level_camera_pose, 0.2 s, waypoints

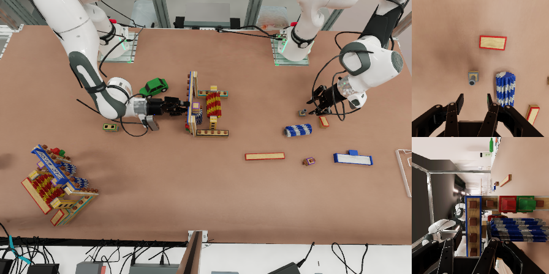R -75 760 396, 100 0 -1, 0 100 0, 53. L 505 835 431, -28 96 2, 0 3 -100, 53. Camera 935, 0 95 32, 100 0 0
R481690349600500499500600500053 L626709358472596502500503400053

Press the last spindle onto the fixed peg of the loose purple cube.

R481690349600500499500600500054 L631710361474597500499500400054
